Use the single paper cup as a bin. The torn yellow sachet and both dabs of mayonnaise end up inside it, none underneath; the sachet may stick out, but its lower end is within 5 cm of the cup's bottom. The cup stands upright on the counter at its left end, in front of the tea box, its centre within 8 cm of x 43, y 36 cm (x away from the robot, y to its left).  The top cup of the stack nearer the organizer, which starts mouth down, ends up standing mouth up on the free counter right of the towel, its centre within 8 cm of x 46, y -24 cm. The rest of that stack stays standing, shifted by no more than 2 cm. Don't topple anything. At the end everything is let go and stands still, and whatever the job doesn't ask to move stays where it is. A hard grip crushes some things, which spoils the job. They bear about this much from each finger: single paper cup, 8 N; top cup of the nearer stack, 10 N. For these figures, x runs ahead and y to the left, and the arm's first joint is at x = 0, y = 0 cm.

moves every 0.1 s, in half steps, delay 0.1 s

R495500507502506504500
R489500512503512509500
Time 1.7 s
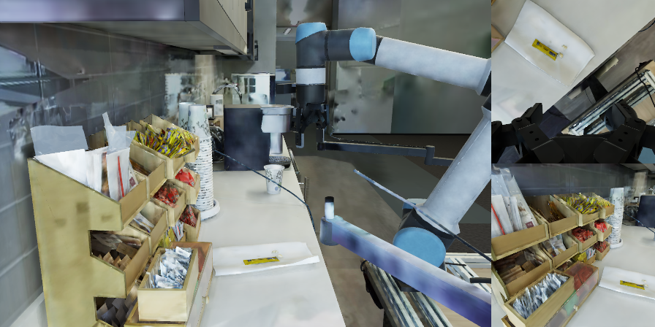C513 R544556527503600499569498573085

R474500531511530520500
R461500546519546528500
R441500571525570544500
R424498591531590561500
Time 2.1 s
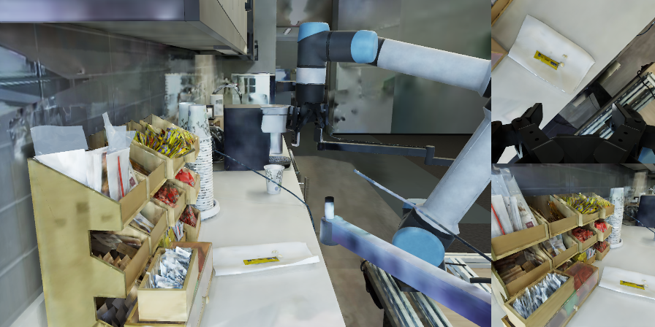C513 R541555531495600505578501563085

R408496611527608580500
R396496625521620595500
R390494633508622611500
R388492636500620622500
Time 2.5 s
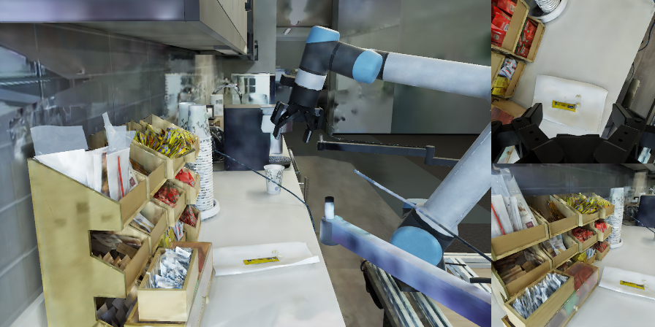C513 R529555544469592525594525524085

R389492638486612632500
R391490636476602639500
R392490634463588645500
R393492633453578648500
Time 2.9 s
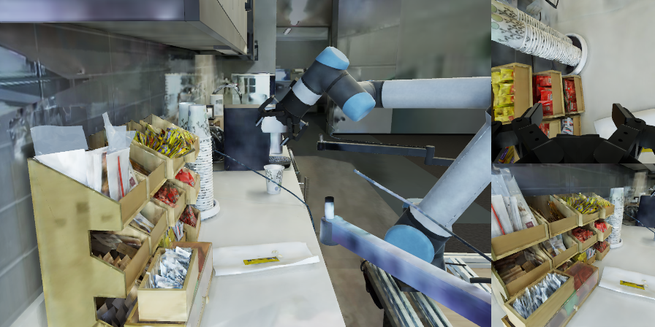C513 R516554559443571541573567487085

R393492633441562654500
R393494633433550658500
R392494634426536663500
R391494636418522670500
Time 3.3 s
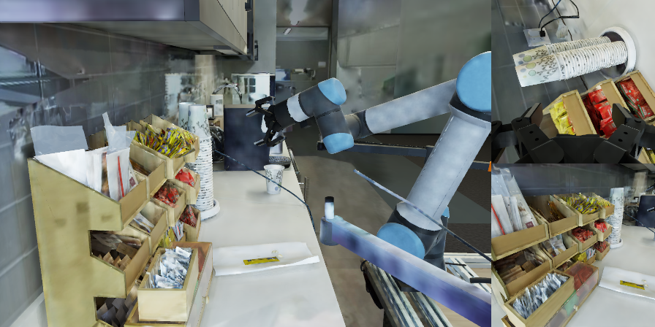C513 R501551576421536550512589456085

R393496633416508666500
R395498629413494664500
R394498621415482657500
R394498614419472648500
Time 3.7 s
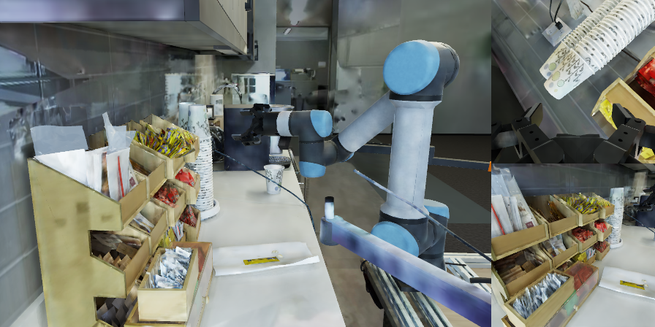C513 R489549590413500550462564434085

R397498599427466629500
R402498585434464612500
R419498563449468584500
R435498545463474560500
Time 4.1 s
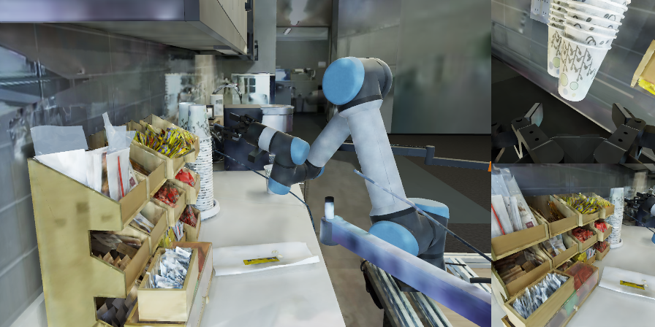C513 R479547600415470544449522417085

R457500526476484537500
R473502515485490521500
R485504507492496511500
R492504504497498505500
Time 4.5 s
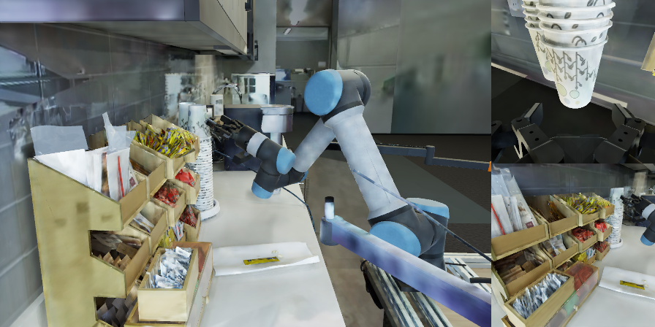C513 R472547605419458542454501411085

R496506502
R497506500
R497504500
hold
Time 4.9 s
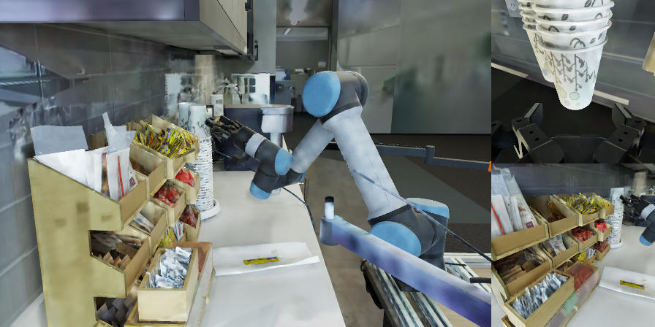C513 R472547605420458542454500411085

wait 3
R494496505
R488492511
R471486521
R457482531
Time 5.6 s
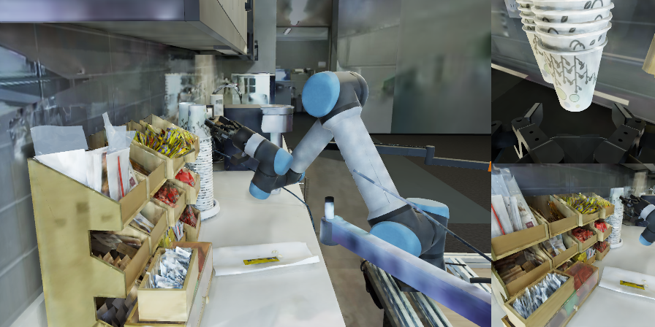C513 R471547606419458542454500411085

R447484534
R444488534
R443494533
R441496532
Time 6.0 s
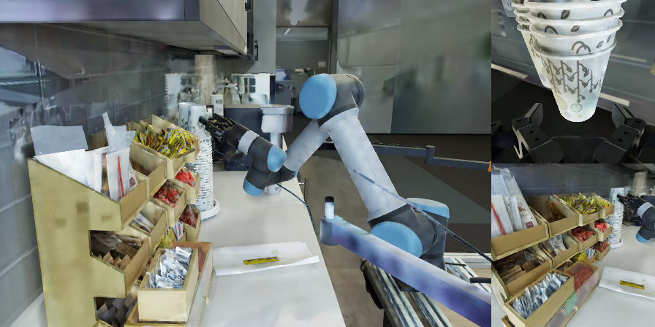C513 R465545610419458542454500411085

R446498528
R454500524
R467500516500500500484
R480502511500500500484
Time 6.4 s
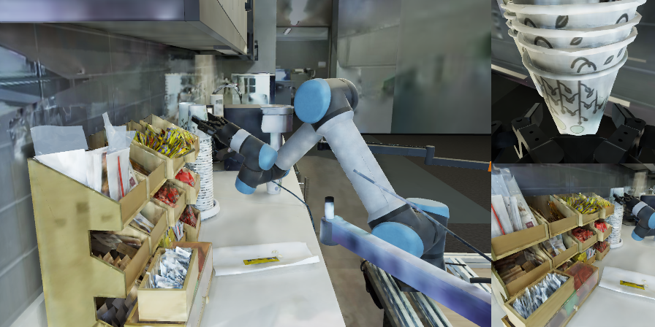C513 R458545613419458542454500411085

R488500506500500500484
R495500504
R498504503
R499506502
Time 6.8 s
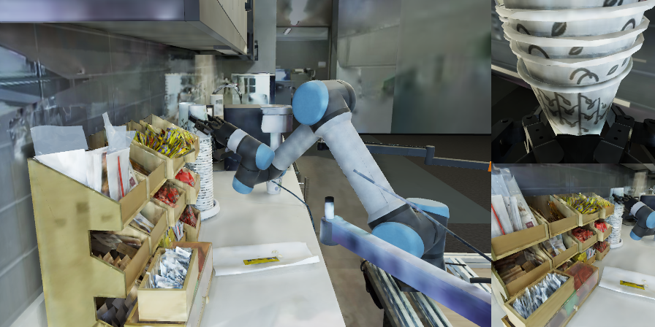C513 R457545614419458542454500411069

R500512500
R500514500
R500516500
R500516500
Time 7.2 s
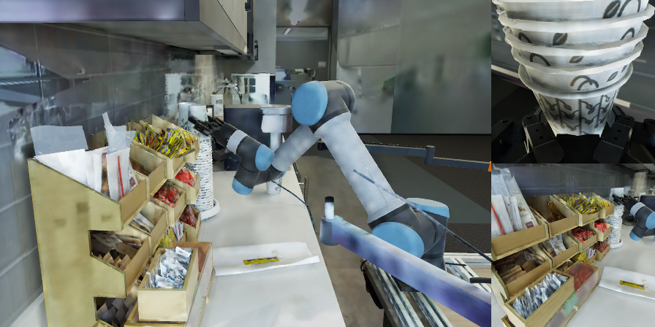C513 R457546614419458542454500411069

R500512500
R500510500
R500508500
R500508500
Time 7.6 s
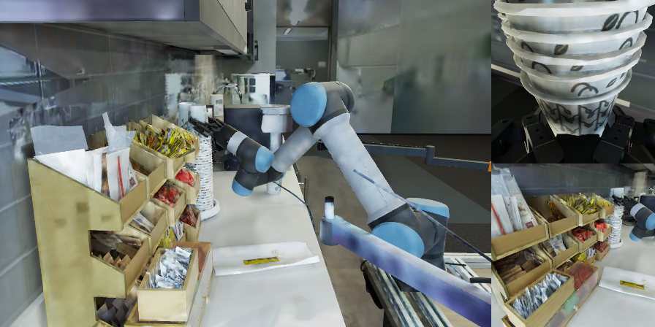C513 R457547614420457541454500411069

R500496500
R500486500
R500454500
R500424500
R501392498
R502370497
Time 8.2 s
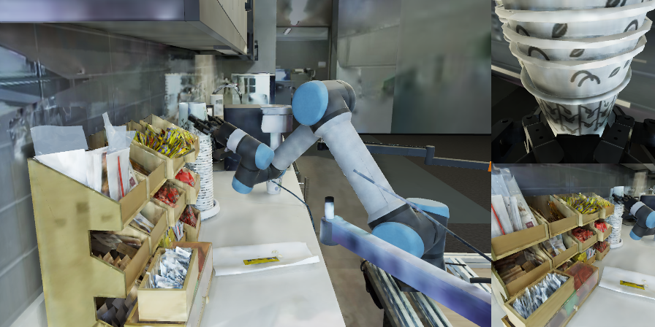C513 R457542614419458542454500411069

R502362497
R504358498
R505378496
R505400496
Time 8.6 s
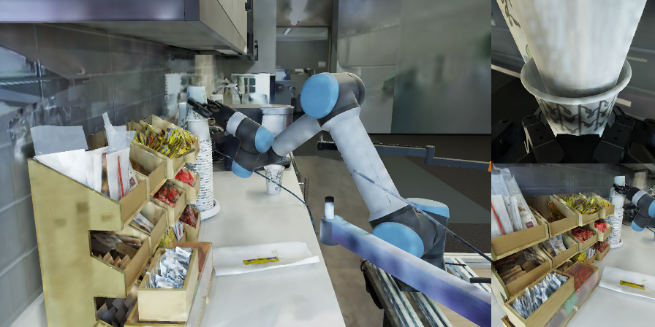C513 R456527614419459542454500411069

R505430496
R505454496
R505470496
R505480496
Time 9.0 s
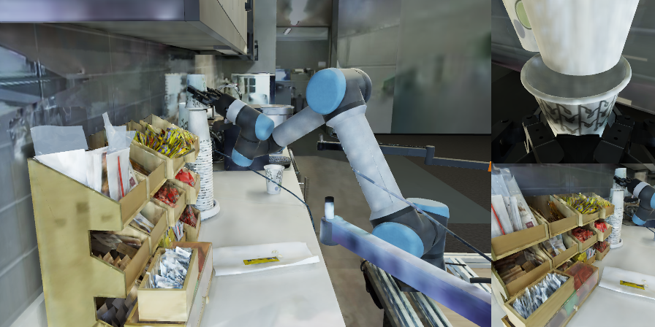C513 R456520614419459542454500411069

R504486498
R504492498
hold
hold
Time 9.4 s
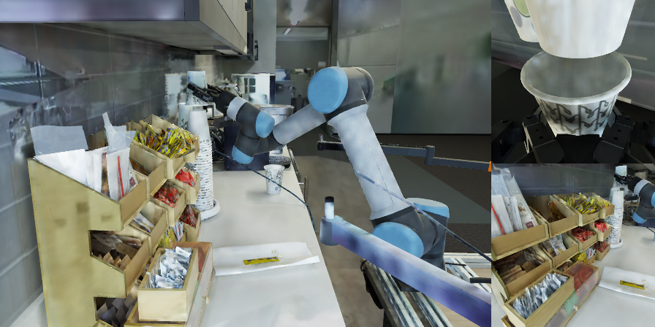C513 R457518614419458542454500411069

R499504502
R499506502
R499506502
R499506502
R499506502
R498506503
R498506503
R499506502
R499504502
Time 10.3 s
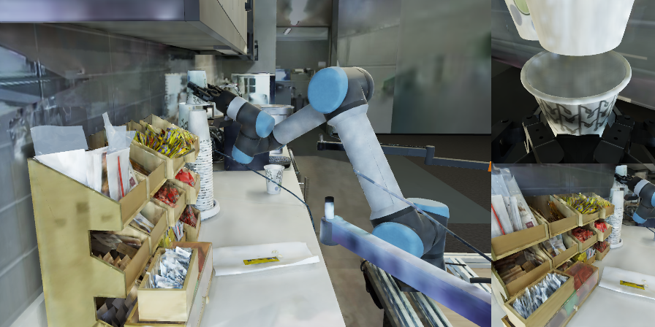C513 R457518614419458541454500411069

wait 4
R512500494
R524498487
R558496470
R589492452
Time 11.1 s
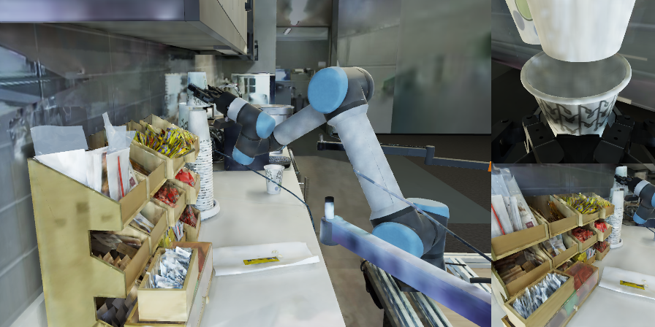C513 R458520613419458542454500411069

R627492433504502498500
R655494418505502496500
R656520416525512478500
R650544422544520462500
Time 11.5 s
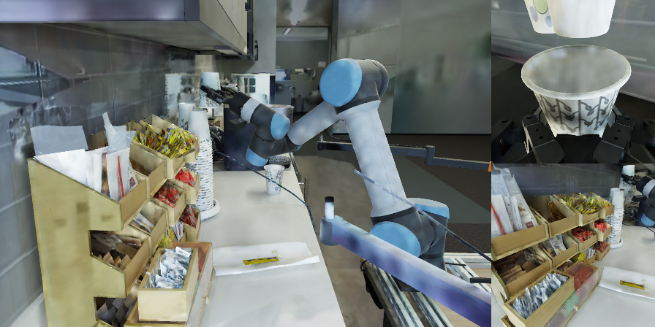C513 R473520606419459542453502412069

R622580437571530437500
R598610451593538419500
R576630461610538406500
R563642469621538397500
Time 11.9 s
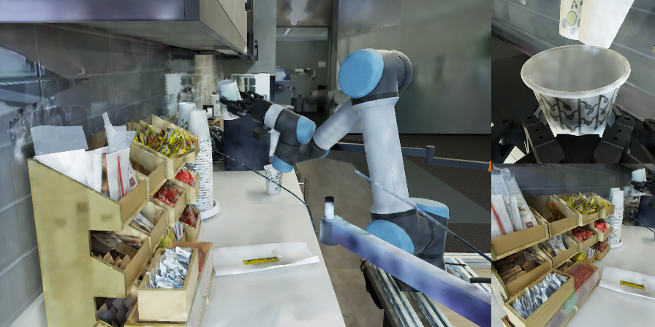C513 R487531599415470542448540425069

R558648472628530394500
R556650476632524392500
R556654476637516388500
R556658476641510386500
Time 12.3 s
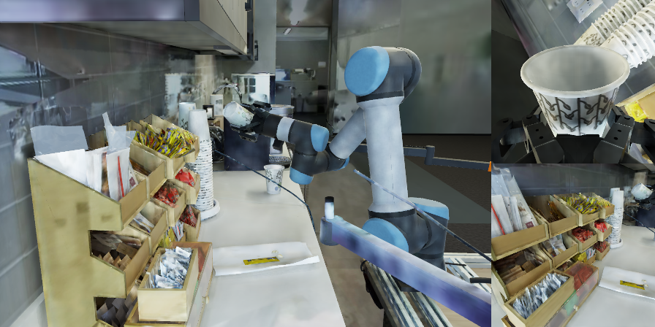C513 R493546597411484543465583457069

R556662476644502384500
R557668474648494382500
R560672474654484381500
R560678474659476377500
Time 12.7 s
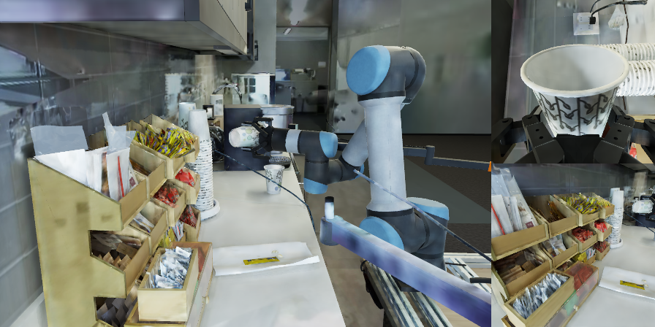C513 R499565595409503542508599510069

R563682473663466375500
R564688471667456373500
R561696472661450378500
R558704472653446382500
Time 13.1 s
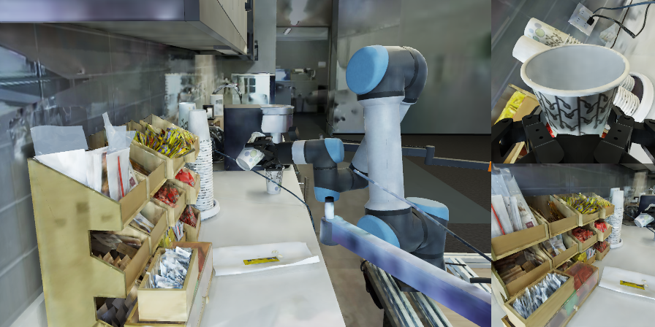C513 R503578593410516540536579549069

R550712477634448396500
R544720479616450408500
R534718482593456423500
R525706486570464439500
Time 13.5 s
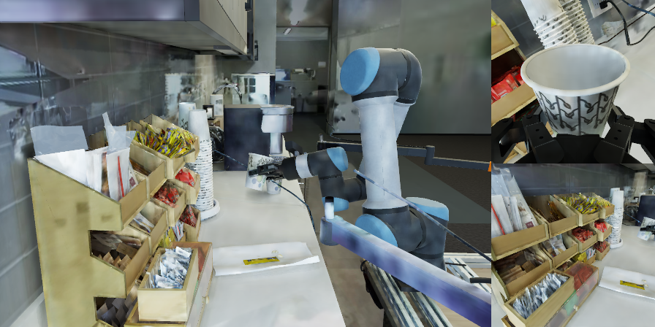C513 R509601591413533537546527584069

R515666489547474457500
R510622492528484473500
R505582496516490484500
R502558497509494491500
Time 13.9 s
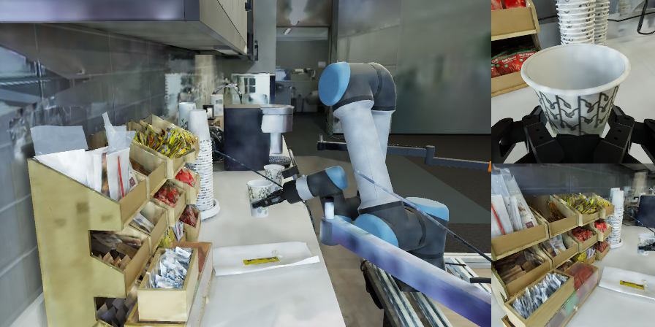C513 R511620590416541535540503592069

R500542497505496496500
R498534499
R498522499
R497514500
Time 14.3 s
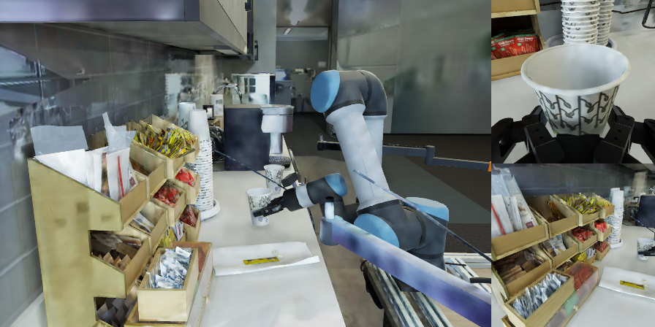C513 R511626590416543535538501592069

R497506500502500501516
R497502500502500501516
R499500502502500501516
R497498500500500500516
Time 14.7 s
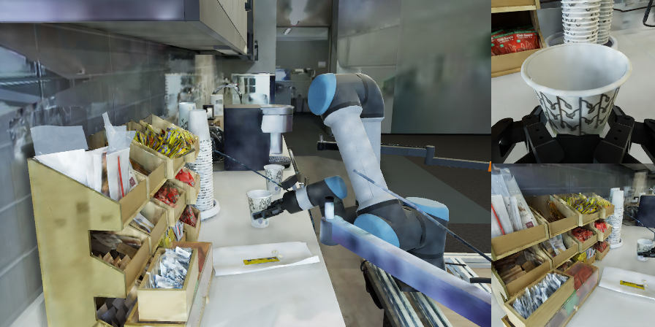C513 R511627590416542535538500592082

hold
hold
hold
hold
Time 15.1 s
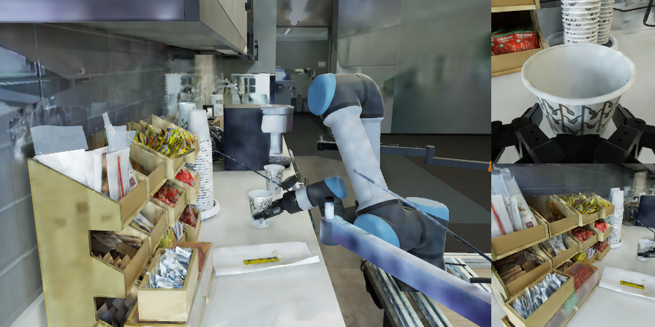C513 R511627590416542535538501592085

hold
hold
hold
hold
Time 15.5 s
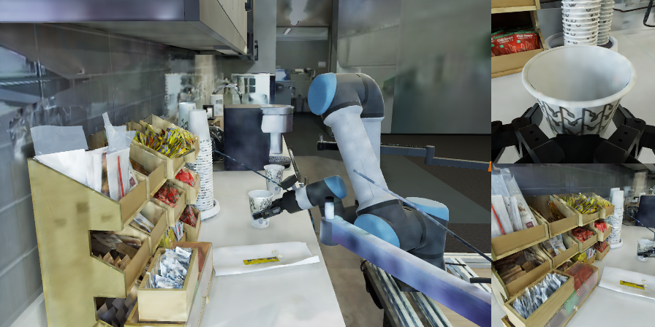C513 R511627590416542535538500592085

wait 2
R512500496
R523496492
R548488480
R568478472
R568444472
R559412475
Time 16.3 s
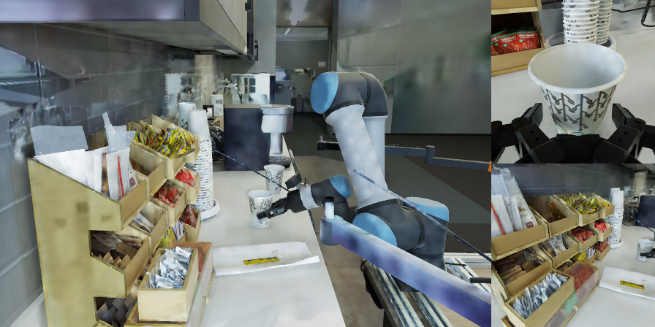C513 R516625587416542535538501592085

R545378488
R534354497
R530368538500506500500
R529390574500512500500
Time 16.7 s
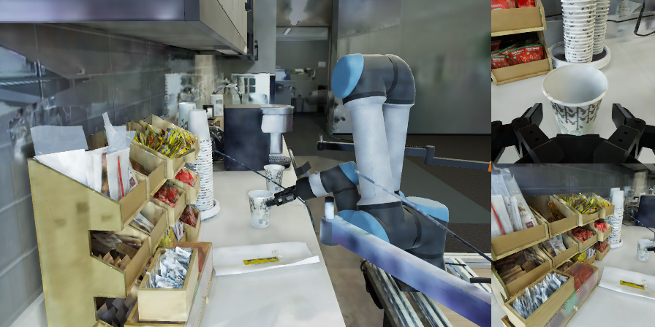C513 R521610587416542535539500592085

R528428627500518500500
R530458670500524500500
R532480703501528498500
R534492724500530500500
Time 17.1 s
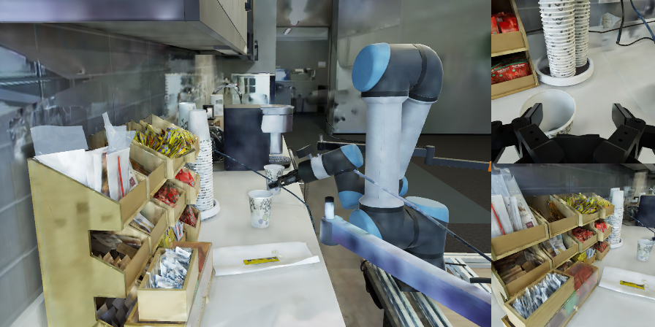C513 R524602599419542540544500590085

R536502735500532500500
R535506739500532500500
R537508740500532500500
R537510740500532500500
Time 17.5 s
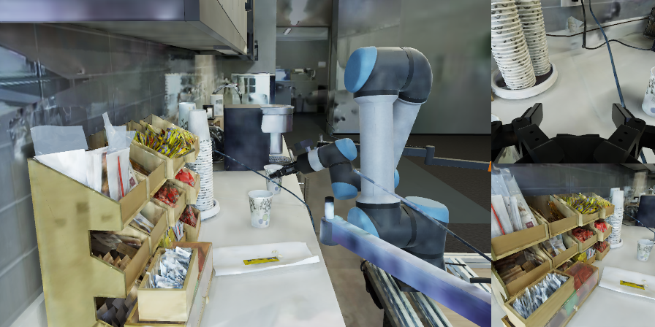C513 R528601630425542552557500582085

R535510739500532500500
R537510738500532500500
R533510715500528500500
R530510694500526500500
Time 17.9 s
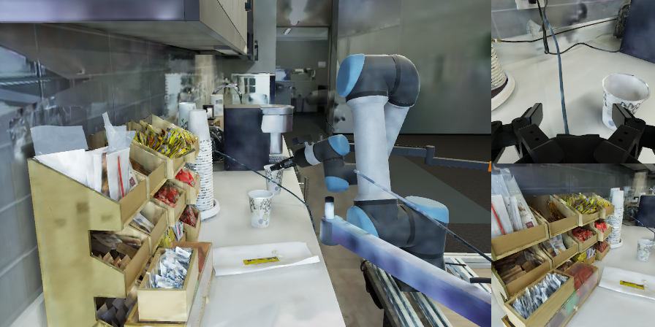C513 R532601658433542561567500574085

R524510651498520499500
R519510613498516499500
R513510572498510499500
R508508545497506500500
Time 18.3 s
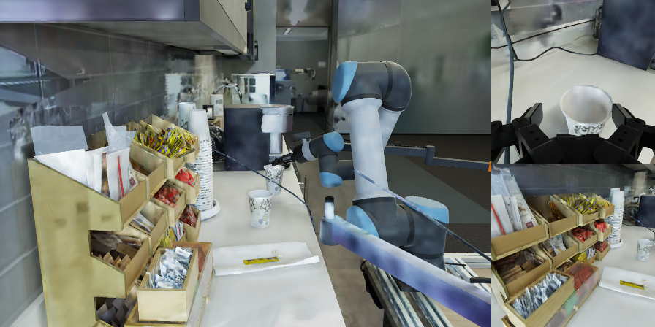C513 R535602675438542566573499569085

R506508523
R504508512
R504508508
R504508505
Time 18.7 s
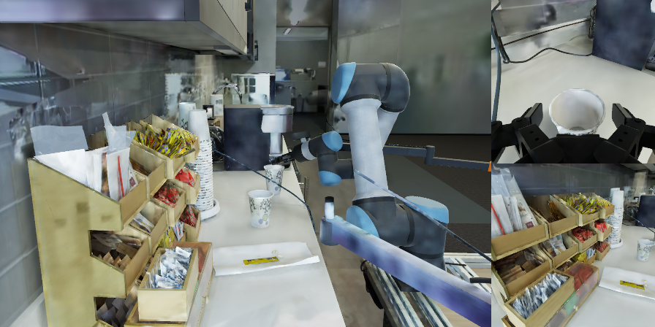C513 R535602678439542567574500568085

R502506504
R500504503
hold
hold
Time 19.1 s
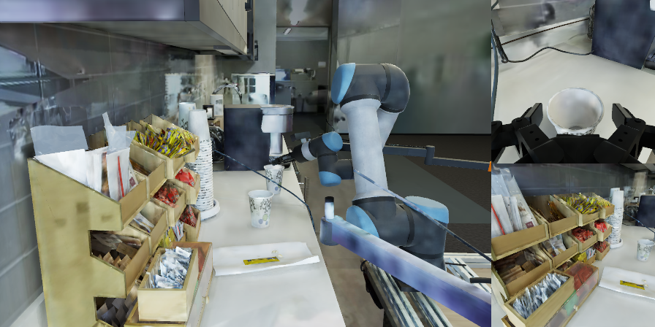C513 R536603679439543567574500568085

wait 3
R500508497
R501518496
R500544493
R500570490
R499588492
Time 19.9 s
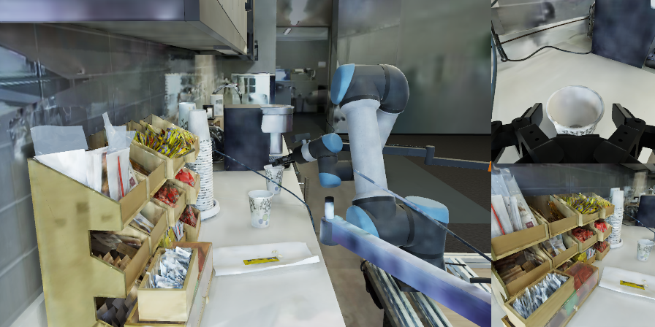C513 R536606678439542567574500568085

R496602495
R489596505
R482588512
R471568524
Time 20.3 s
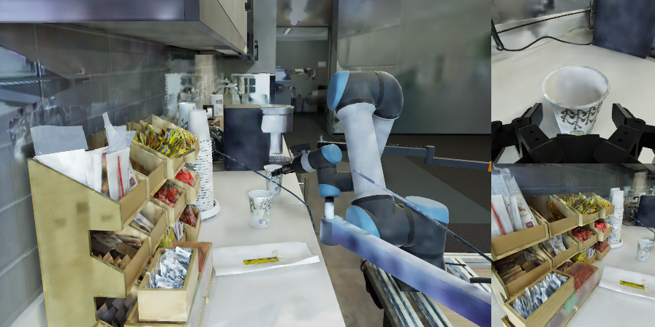C513 R535616678439542567574500568085

R464552534
R463534535
R466524535
R473514525
